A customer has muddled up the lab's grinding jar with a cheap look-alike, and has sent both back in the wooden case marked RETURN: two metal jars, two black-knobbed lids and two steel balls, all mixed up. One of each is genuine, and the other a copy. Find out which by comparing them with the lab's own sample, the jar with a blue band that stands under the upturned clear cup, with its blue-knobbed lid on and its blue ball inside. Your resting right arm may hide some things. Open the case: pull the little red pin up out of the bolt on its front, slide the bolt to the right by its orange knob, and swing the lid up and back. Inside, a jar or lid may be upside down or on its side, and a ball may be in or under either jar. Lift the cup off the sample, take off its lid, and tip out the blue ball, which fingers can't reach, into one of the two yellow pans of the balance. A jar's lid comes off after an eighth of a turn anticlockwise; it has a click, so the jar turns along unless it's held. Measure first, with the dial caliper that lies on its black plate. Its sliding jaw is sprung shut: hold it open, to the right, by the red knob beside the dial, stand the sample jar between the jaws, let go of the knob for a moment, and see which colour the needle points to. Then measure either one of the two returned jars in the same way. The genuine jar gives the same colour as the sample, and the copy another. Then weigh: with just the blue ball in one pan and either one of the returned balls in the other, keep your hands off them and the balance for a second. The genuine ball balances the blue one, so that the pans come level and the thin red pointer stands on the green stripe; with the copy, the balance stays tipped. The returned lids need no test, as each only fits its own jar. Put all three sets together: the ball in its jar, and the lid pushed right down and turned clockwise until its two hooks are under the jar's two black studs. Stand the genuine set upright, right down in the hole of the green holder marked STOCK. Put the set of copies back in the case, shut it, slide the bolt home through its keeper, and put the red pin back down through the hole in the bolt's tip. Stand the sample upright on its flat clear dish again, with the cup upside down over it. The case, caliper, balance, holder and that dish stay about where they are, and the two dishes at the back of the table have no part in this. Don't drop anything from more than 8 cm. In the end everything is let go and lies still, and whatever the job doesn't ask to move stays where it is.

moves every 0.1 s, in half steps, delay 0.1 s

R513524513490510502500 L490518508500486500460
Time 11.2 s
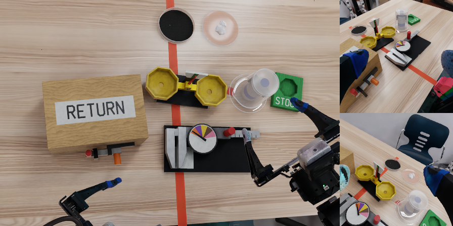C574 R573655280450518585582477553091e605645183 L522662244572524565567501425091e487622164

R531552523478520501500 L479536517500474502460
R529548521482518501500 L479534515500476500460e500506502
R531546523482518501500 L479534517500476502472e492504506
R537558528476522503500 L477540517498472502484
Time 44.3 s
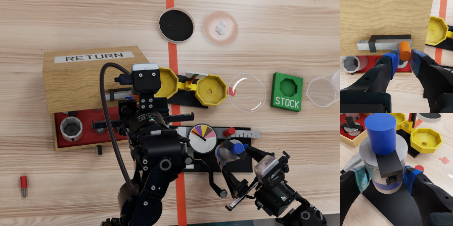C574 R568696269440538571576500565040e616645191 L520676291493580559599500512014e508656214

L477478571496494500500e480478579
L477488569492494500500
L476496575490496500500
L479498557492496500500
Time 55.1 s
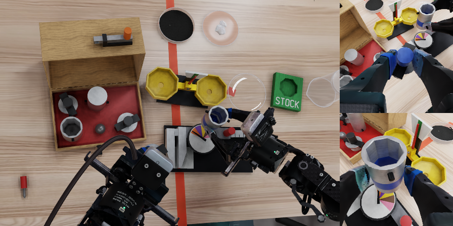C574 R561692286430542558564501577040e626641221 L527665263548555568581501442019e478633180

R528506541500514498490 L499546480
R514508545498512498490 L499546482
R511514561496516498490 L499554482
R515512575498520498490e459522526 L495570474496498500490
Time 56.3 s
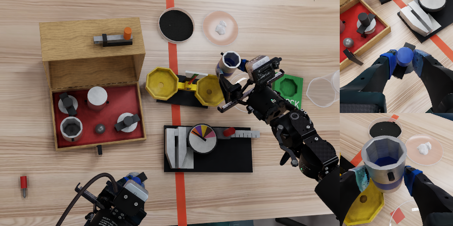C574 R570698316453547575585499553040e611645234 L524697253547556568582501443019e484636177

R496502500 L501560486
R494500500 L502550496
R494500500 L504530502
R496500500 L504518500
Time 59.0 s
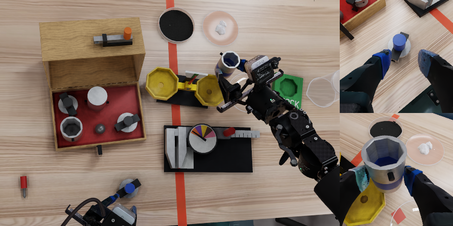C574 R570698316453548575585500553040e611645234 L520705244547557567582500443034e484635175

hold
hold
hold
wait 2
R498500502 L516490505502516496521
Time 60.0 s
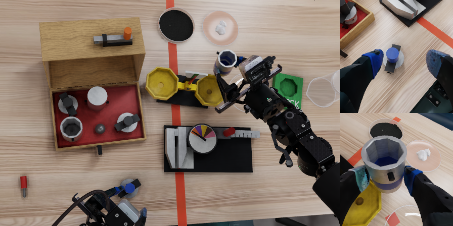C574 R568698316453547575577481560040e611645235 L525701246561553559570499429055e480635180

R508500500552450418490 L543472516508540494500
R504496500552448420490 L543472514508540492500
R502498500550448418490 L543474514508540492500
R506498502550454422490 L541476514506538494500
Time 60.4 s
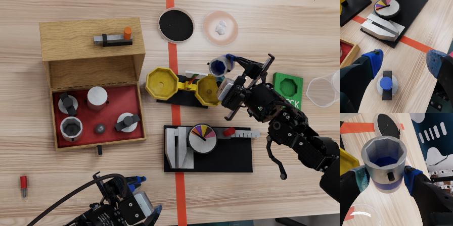C574 R568698316453547574524426562040e613641239 L533695248578546543548500412055e477637188

R506498502547456428490e504496502 L539478514506538496500e483508565
R506500500539462438490e502502496 L539478514508538494500e483504571
R510502502530472449490 L537478512508540494500
R506502500526476457490 L537478512506538496500
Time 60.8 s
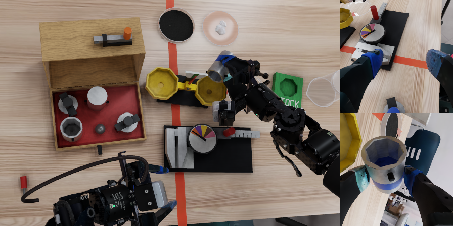C574 R568698316453547575466412534040e614639241 L542690250589540522523503403055e475639199

R506498502526478463490 L539478514506538496500
R508498502522480467490e502504492 L526486509504522496500e493494560
R508498502519482469490e503508488 L506500504502508500500
R510500500509494486490 L496508498
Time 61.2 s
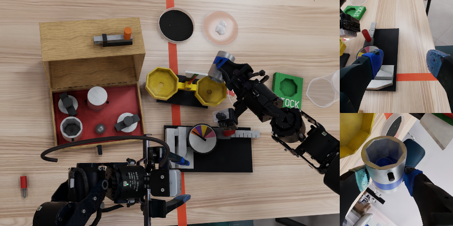C574 R568698316452547574439422510040e614639242 L548686253593536506503507400055e475640210

R506502498 L500504498
R506502498
R506502498
R506504498478524535490
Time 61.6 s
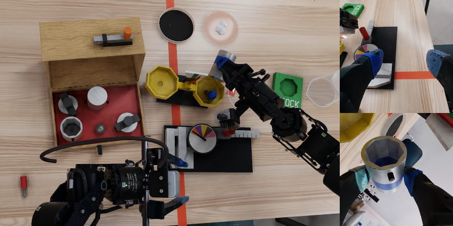C574 R568698317453547574436424507040e614640241 L547686252593537505503506400055e474640211

R506504498457546570490
R504504496450552582490 Le489486520
R498504496448552582490 Le487482523
R496504496448552584490 L496502502
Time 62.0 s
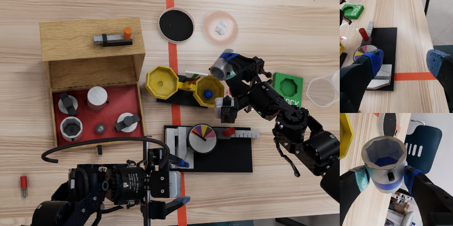C574 R570697317454547575485412545040e613642238 L548686252593537505503506400055e474639212

R496502496448552584490
R496502496448550584490
R498502496450550584490 Le489482522
R495496468466520546490 Le489480526
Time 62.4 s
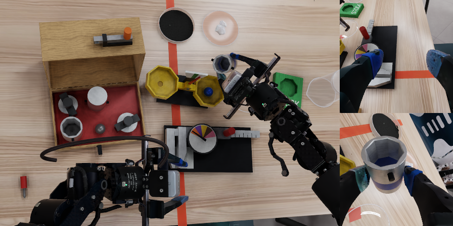C574 R569697317454547575553447566040e611646233 L548687252593537505503506400055e473638214

R493492438481488511490 L496500500
R491486428488476499490e540500452
R489488425488474499490e536496458
R485488425488474501490
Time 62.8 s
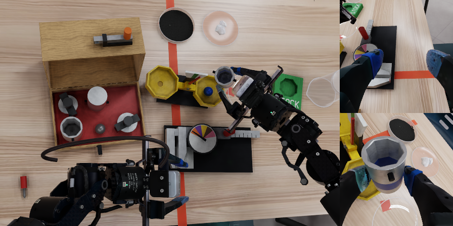C574 R567696306444552565556465575040e615647227 L547687252593537505502506400055e472636216

R491492430490476500490 Le493486518
R487498429490476500490 Le493488518
R482504423488474499490
R479506425486474499490
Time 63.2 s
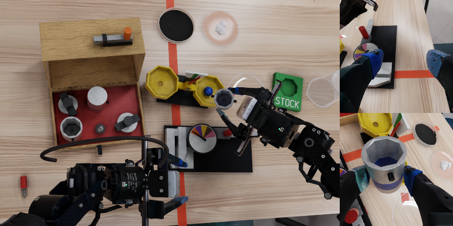C574 R565694293435556552543471585040e621645221 L547687252593538505503506400055e471635218

R479508425486474499490
R479510425488474499490
R479512425488476499490
R477510425488474499490e522480505
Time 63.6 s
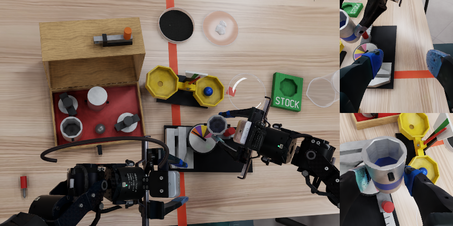C574 R561695280428560535527478594040e624643219 L547687252593537505503506400055e471635218

R477508425488474499490e522478511
R481508433490476500490
R486502459494486502490
R492502466494488500490
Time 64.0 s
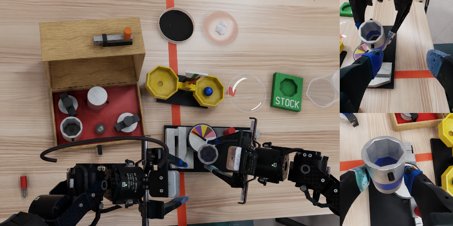C574 R557697266424562519513485598040e627640219 L547687252593537505503506400055e471634218

R492504462494486500490e509488512
R492506464494486500490e511486517
R493504472496490500490
R493500480496492500490
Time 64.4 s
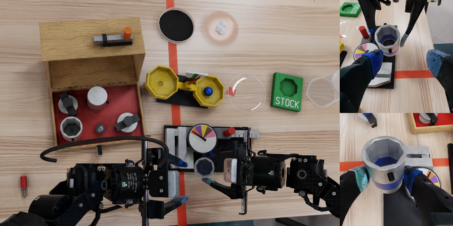C574 R555699259423563509503490599040e628639221 L547687252593537505503506400055e471634218

R495498482496494500490
R497500482496494500490
R497502480496494500490e507488514
R497504478496494500490e507486518
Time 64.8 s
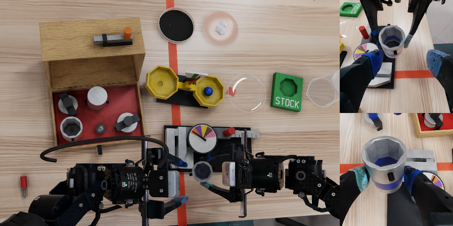C574 R554698257422563506500491600040e629638221 L547687252593537505503506400055e471634218

R499502484498494500490
R498500492
hold
hold
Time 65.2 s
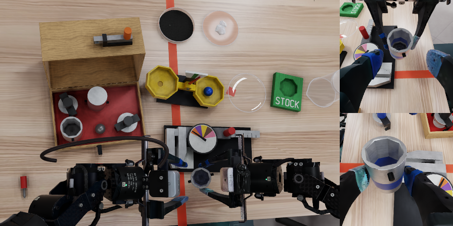C574 R554699254423563503497492600040e629637223 L547687252593537505503506400055e471634218

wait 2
L510508506
L521514513502500502500
L538520510
L544522506
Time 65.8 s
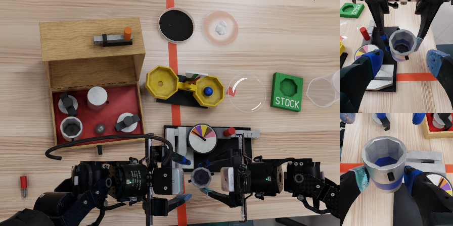C574 R554699254422563503497492600040e629637223 L550688254593537505503507400055e473636219

L534516502
L520512501
L506508500
L502506500
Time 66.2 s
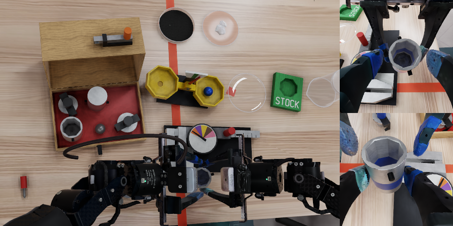C574 R554699254422563503497492600040e629637223 L556690254593537505503507400055e476640221

L500504500500500500460
L500504500500500500460
L502504500500500502460
L502504500500500502461
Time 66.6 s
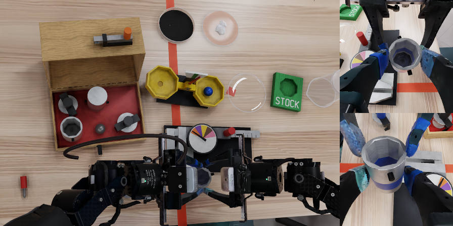C574 R554699254422563503497492600040e629637223 L556690254593537505503507400040e476640221

L502502500500500500461
L500502500500500500461
R498500500500500500514
R498500500500500500514
R500500500500500500512
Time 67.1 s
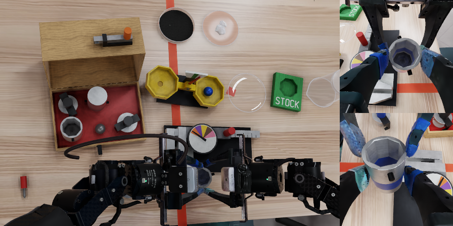C574 R554699254423563503497492600045e630637223 L556691254592538505503507400040e477640221

L502496500
L502496500
hold
hold
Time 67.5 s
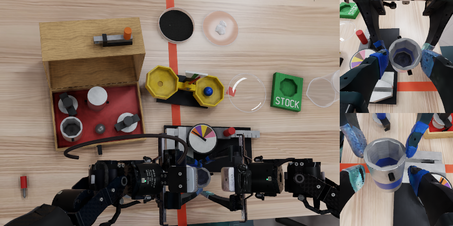C574 R554698254422563503497492600052e630637223 L556691254592538506503507400040e477640221

R514492499
R524482499
R544468498
R554456497
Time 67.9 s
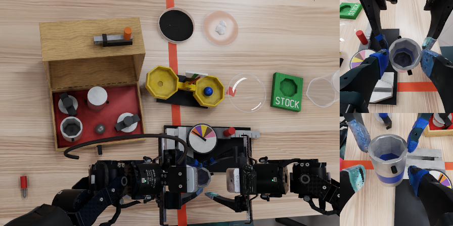C574 R557696254422563502497493600052e632634223 L556691254592538505503507400040e476640221

R536472498
R519496513498514498480 L498494500496486506490
R517510527496530500480e506492498 L496490500491470512490
R526516533496538496489e506492494 L494482494489466512490
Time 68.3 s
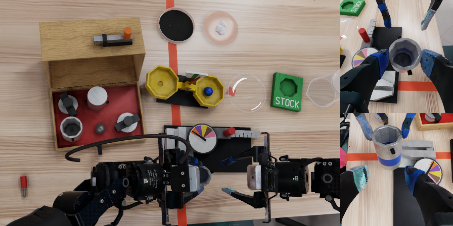C574 R563692255423563505501493600044e636629221 L556691255591540509506507400040e476640220

R533520528494538494500 L494482494489466514490
R533520530492538494500 L494480498491466514490
R533520532492538494500 L494480496491466512490
R533518532494540494500 L494484494489466512490
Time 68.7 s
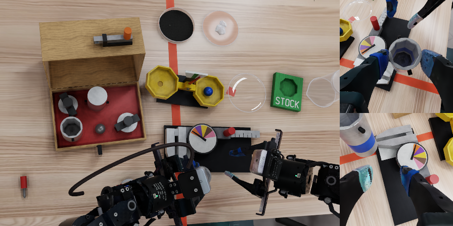C574 R568694263428565525531497595033e637628219 L554688255580552530534502406040e473638213

R531518529494540496500 L494488494489466514490
R529518529494538496500 L496506496489468514490
R529518531494538496500 L496524496489468512490
R519514523494528498500 L500536494494482506490
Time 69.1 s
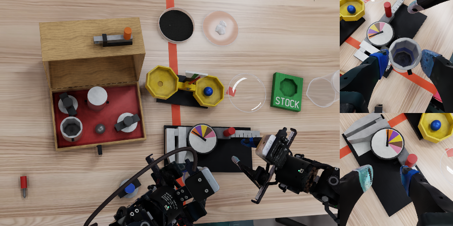C574 R575697270440568542556499583033e637629218 L553688255565562544556500417040e473639209

R511512513496518498500 L502540494
R510508508498512498500 L496542496
R508508504498510498500 L498534496
R508506504498510498500 L498526494
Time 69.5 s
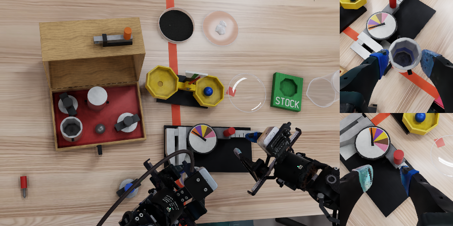C574 R577699273446569548565499576033e636630217 L553694255562563548561500421040e476642208

R504506502496508500500 L500522496e511508488
R502506502498506500500 L500520494e511508488
R504506504 L498516498
R506506502498506498500 L496516500
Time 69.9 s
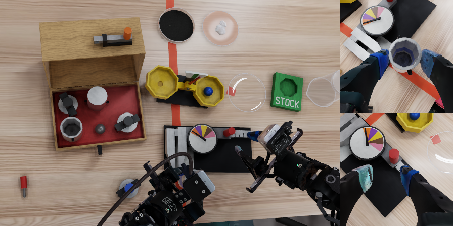C574 R578699274449570550570500572033e636631217 L553699254562563547560499420040e478644207

R504504502498506500500 L498518500
R500504500 L500512498
L500506498
hold
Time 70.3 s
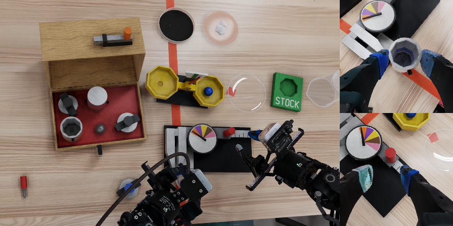C574 R579700275450570551571500570033e635632217 L553701255561563547561500421040e479644207

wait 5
R493512514
R485526525
R479530529
R481530527
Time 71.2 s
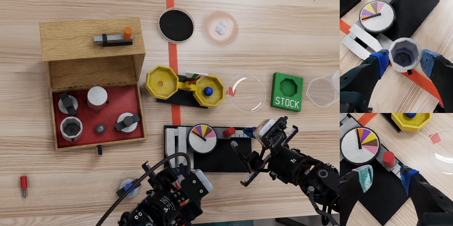C574 R577703278451570551572501569033e632635219 L553701255562563547560500420040e479644207

R485524517
R491516512
R496506508500500498467
R498500504500500498467
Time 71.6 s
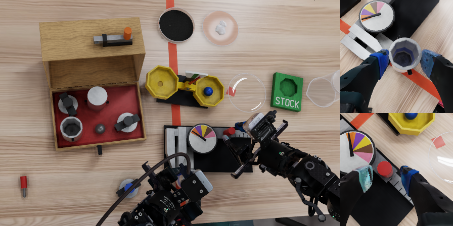C574 R574708281451571551573500569026e628639221 L553701255562563547560500420040e479644207

R498498502502498500482
R502498502502500500485
R502498502502500498485
R502498502502500498485
R514502499
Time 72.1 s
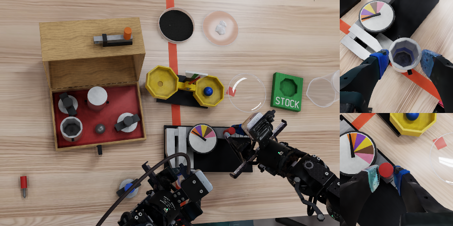C574 R574708281451571551572501569016e628639221 L553701255562563547560500420040e479644206

R526504497
R530500497
R534502498
R530502495
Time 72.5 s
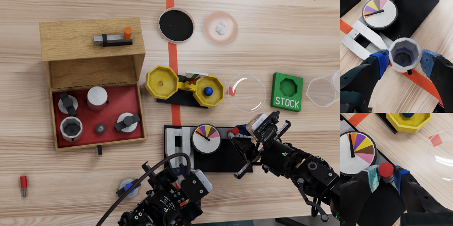C574 R577708281451570552572500569016e629638221 L553701255562563547560500420040e479644206

R520502495
R518504495
R520502497
R524504495
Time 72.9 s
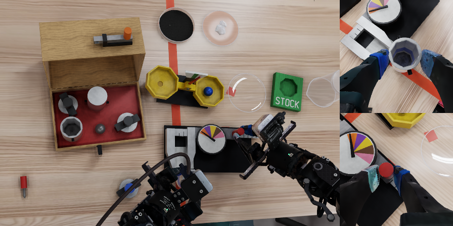C574 R579708281451570552572500569016e630637220 L553701255562563547560500420040e479644206

R524504495
R522504495
R518504495
R514504495
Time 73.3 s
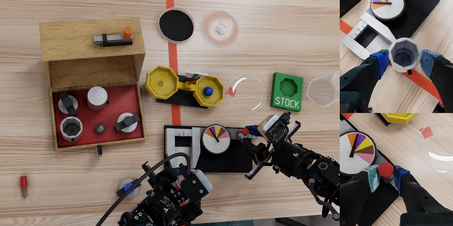C574 R582708281450570552572500569016e631636220 L553701255562563547560500420040e479644206

R510504496
R510504496
R510504496
R508502496
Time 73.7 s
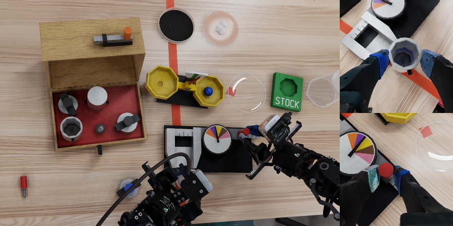C574 R582708281450570552572500569016e631636220 L553701255562563547560500420040e479644206

R506502496
R504502498
hold
hold
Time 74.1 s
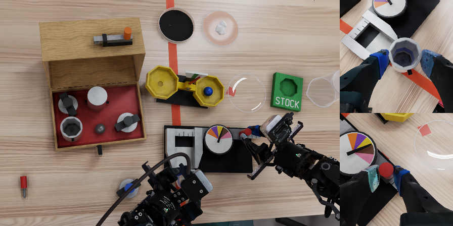C574 R583708280451570552572500569016e632636220 L553701255562563547560500420040e479644207

hold
L497504512500500498490
L495508522502500496490
L496506540
L498500550
